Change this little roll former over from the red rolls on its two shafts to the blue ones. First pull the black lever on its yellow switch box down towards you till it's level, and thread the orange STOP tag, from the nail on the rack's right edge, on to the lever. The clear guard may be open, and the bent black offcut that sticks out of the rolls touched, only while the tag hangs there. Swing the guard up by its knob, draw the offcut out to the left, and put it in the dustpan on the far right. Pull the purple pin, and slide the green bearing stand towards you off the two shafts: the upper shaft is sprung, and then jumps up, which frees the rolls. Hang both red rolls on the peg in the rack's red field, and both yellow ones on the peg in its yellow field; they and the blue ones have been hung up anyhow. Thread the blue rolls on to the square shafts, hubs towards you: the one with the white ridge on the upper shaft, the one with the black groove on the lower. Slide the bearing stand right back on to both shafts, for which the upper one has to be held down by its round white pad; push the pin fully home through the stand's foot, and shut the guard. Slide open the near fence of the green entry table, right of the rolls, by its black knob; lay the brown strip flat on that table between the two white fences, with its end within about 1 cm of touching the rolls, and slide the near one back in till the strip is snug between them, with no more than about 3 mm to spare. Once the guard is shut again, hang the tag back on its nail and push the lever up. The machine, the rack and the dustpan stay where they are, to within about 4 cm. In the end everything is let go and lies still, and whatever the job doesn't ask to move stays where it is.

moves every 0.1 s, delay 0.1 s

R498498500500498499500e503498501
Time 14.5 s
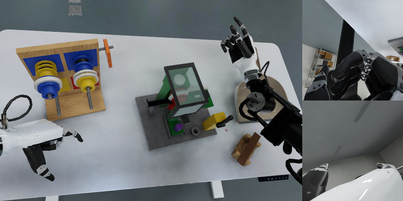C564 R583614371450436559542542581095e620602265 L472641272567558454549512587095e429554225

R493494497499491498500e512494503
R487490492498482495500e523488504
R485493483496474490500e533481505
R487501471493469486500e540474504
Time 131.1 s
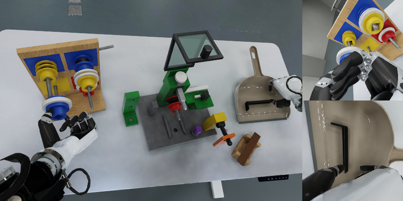C564 R648668343492597525483474595029e654584256 L467626293447541574563578502034e428560210

L513513508502495488490e502520506
L521518513503493483490e504529509
L530525514502491480490e507537514
L540527517503491478490e511543519
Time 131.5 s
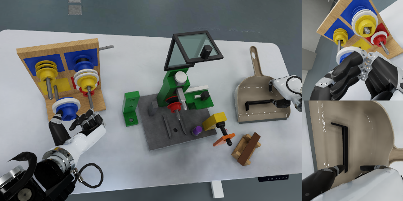C564 R648668343492597525483474595029e654584256 L473633296448550570575565509034e429568212

L550528518504492477490e517546524
L559528517504493478490e523547529
L568525516504495480490e530546533
L576521513505498483490e537543536
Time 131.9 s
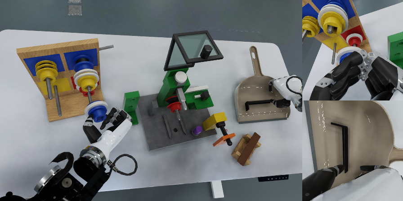C564 R648668343492597525483474595029e654584256 L493646301457561566589539522034e437586222

L580515509506500486490e542538538
L582507505508503489490e547532537
L581499502510505492490e549525535
L576493499511506494490e549518532
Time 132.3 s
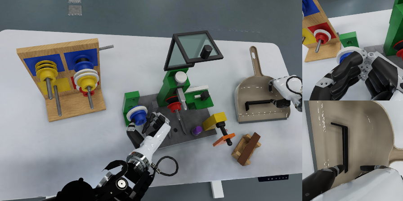C564 R648668343492597525483474595029e654584256 L523653303468562572595522524034e453600236

L570486497512507496490e547512528
L561482495512507497490e543507523
L551482493511507498490e536504518
L538485494509506498490e527502512
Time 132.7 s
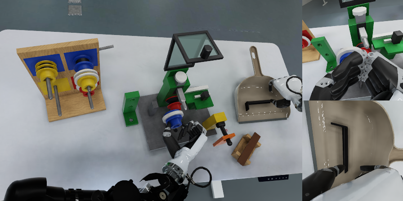C564 R648668343492597525483474595029e654584256 L548650300477551583597515518034e470605246

L522490497506503499490e517500507
L509495500e507500503
L503498500
hold
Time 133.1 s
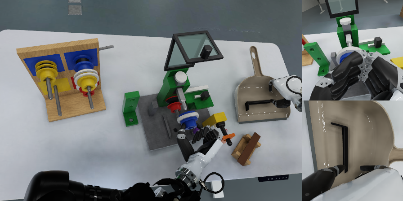C564 R648668343492597525483474595029e654584256 L555646299481545587598513515034e476605249

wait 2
L500499504499499500490
L500498507499497501490
L500497509
L499498509e496505492
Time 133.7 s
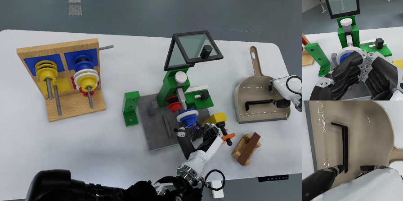C564 R648668343492597525483474595029e654584256 L555646301478545586598514517034e477605249

L497500509e494507488
L493506507
L492505511
L496501511
